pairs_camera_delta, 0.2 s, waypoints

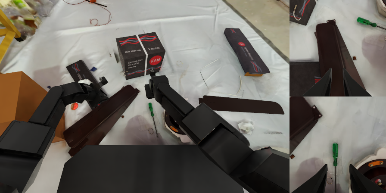R 49 -8 699, -6 29 96, 98 -15 10, 40. L -202 4 668, 46 13 88, 57 72 -40, 20. Base. Camera 752, 1 -50 -87

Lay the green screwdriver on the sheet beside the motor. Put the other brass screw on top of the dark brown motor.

done
